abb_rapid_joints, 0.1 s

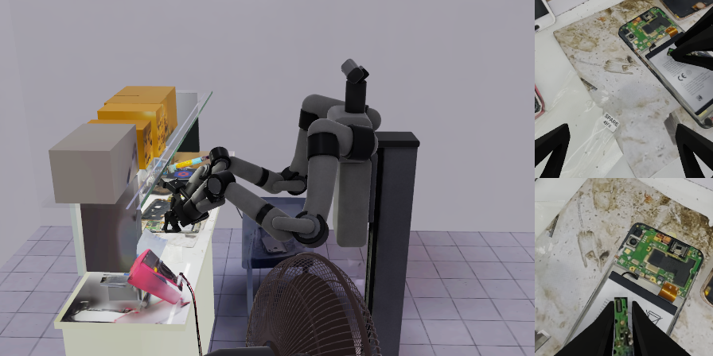R joints -7 0 -20 -115 -14 78 -23, 595 -26 36, 57 32 -76, 48 -88 -1, 14. L joints -12 35 -17 -127 34 65 -7, 559 91 71, 57 -44 -70, -61 -79 0, 83. Torso joints 677. Base. Camera 269 1701 810, 1 -94 -34, -100 -1 0
T_ROB_R: MoveAbsJ [-6.6,0.5,-19.8,-114.9,-14.0,78.1,-22.6], vmax, fine, tool0;
T_ROB_R: g_MoveTo 13.6;
T_ROB_L: MoveAbsJ [-12.0,35.0,-16.7,-126.5,33.5,65.4,-7.3], vmax, fine, tool0;
T_ROB_L: g_MoveTo 83.5;
Set_torso [676.6];
Set_base [0.0,0.0,0.0];

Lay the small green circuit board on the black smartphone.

T_ROB_R: MoveAbsJ [-6.3,0.5,-19.8,-114.6,-14.0,77.9,-22.5], vmax, fine, tool0;
T_ROB_R: g_MoveTo 0.0;
T_ROB_L: g_MoveTo 84.7;
